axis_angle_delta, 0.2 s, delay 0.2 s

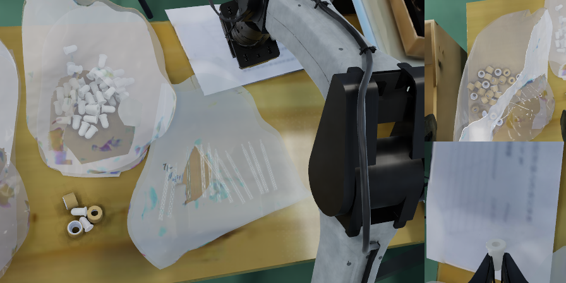R 509 -213 81, 43 -12 -90, -87 -32 -37, 9. L 279 291 314, 50 -1 -87, -1 -100 0, 98. Camera 9 -5 707, 44 -20 -88, -9 -98 18

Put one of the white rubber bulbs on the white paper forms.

right position: 9.0 -3.0 -1.2; rotation: 0.56 -0.42 -0.72 12.9; gripper: 0.6
